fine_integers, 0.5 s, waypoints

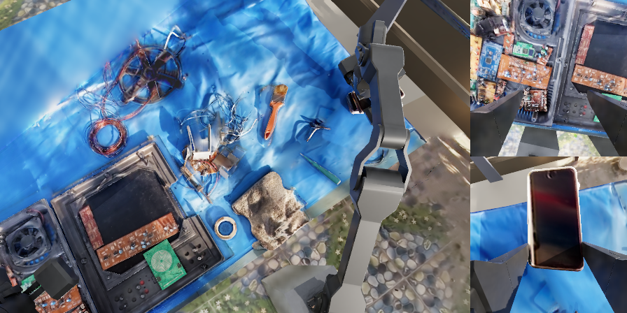R 403 -597 58, 0 -41 -91, -99 10 -4, 63. L 296 262 155, 23 2 -97, 27 -96 4, 86. Camera 181 -87 777, 30 -15 -94, -45 -89 0
40336,-59698,5824,18860,-20973,4479,6315,29576,26205,15499,30819,4378,3632,8598

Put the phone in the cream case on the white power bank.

40444,-59778,4003,18834,-21087,4439,4708,29572,26188,15499,30812,4375,3618,8568
